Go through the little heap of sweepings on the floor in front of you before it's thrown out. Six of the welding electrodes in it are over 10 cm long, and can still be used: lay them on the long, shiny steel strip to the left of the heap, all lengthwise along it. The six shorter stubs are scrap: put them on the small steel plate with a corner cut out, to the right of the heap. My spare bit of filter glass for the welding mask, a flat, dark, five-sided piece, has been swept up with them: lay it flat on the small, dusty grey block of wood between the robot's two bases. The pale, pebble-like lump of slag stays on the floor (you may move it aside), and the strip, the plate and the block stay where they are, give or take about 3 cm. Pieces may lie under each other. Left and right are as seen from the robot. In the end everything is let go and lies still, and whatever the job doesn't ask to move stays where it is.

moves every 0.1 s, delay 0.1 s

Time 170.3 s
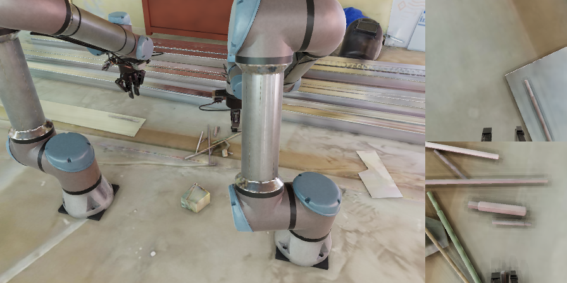C541 R521698498500600500500500600010 L419677530500600500436499423024

R504503499
R504503499
R505503499
R505503499
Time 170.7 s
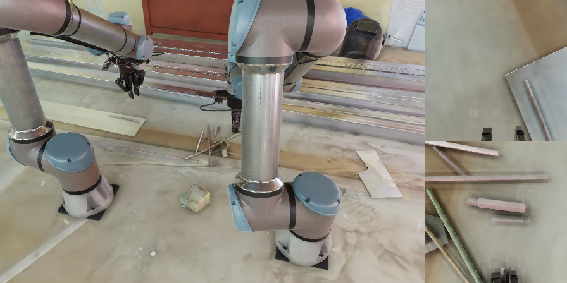C541 R522698498500600500500500600010 L419677530500600500436499423024

R505503498
R505503498
R505502498
R504502499
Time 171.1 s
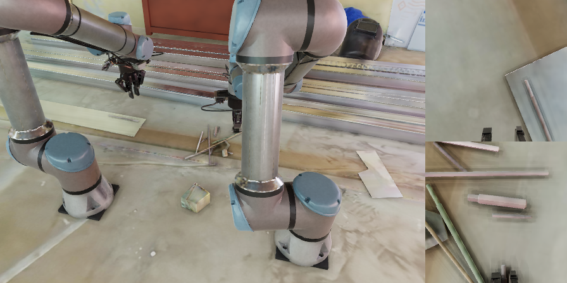C541 R523699498500600500500500600010 L419677530500600500436499423024

R503501499
R502501499
R501501499500500500490
R501501499500500500490
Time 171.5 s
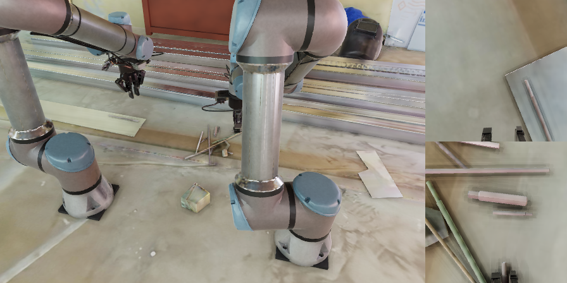C541 R523699498500600500500500600010 L419677530500600500436499423024

R501501499500500500490
hold
R500500500500500500495
hold
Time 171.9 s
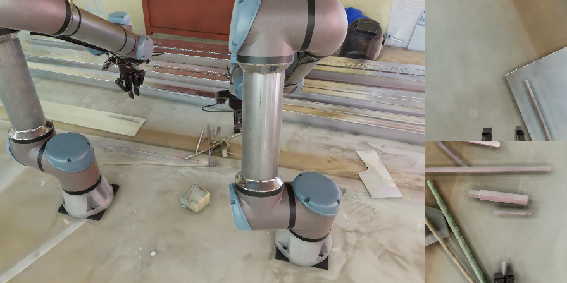C541 R524699498500600500500500600005 L419677530500600500436499423024

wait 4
R500497500
R500494500
R500488500
R500483501
R500479501
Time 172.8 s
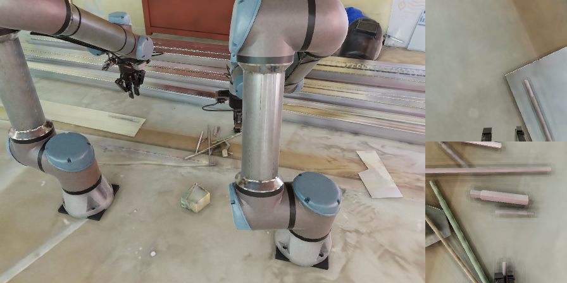C541 R524698498500600499500501600005 L419677530500600500436499423024

R500477501
R500482501
R500487501
R500492501
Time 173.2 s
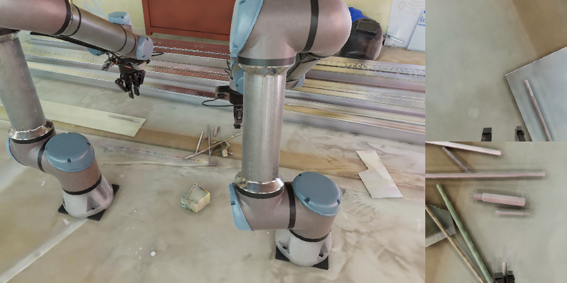C541 R524693498500600499500501600005 L419677530500600500436499423024

R500496501
R500498501
hold
hold
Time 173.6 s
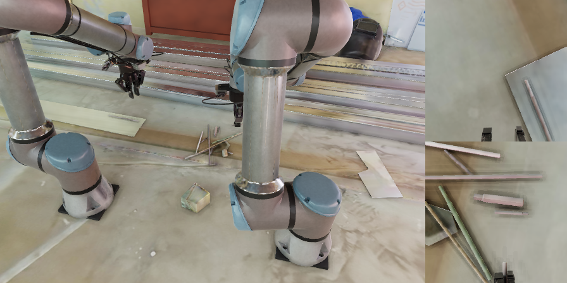C541 R524692498500600499500501600005 L419677530500600500436499423024

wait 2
R506501502500502500496
R523502504500508500496
R549502507500516500496
R581503509500527500496
R612503506500537500496
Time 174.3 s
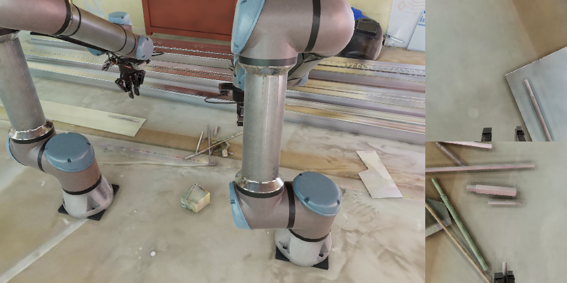C541 R531692499500600500508500600005 L419677530500600500436499423024

R640503500500547500496
R615502496500539500496
R629503486500544500496
R640503473500549500496
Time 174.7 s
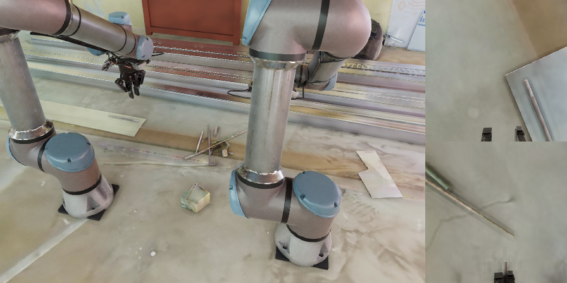C541 R561692500500600500542500591005 L419677530500600500436499423024

R613502474500540500496
R626503461500546500496
R632503447499550500496
R605503454499540500496
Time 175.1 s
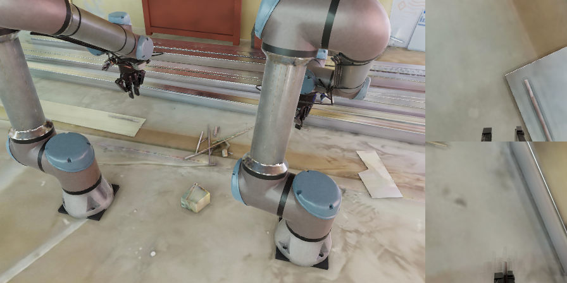C541 R591693493500600500572500569005 L419677530500600500436499423024

R611503441500544500496
R608503431500545500496
R584502443500536500496
R581503437500537500496
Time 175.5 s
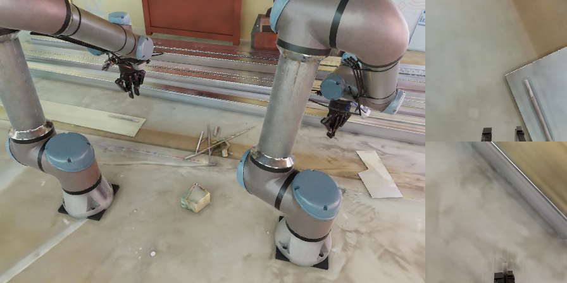C541 R618693479500600500592500538005 L419677530500600500436499423024

R572503436500535500496
R564503439500533500496
R550502449500526500496
R533501464500518501496
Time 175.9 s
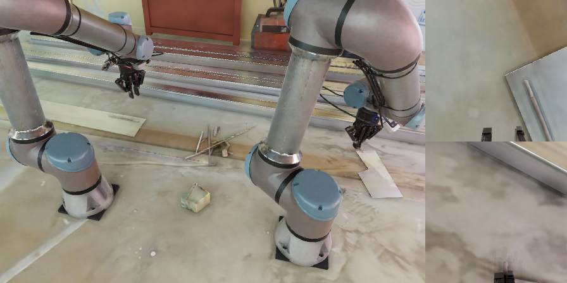C541 R635694464500600500599500511005 L419677530500600500436499423024

R519501478500511501496
R509501488500506501496
R503501494
R500501497
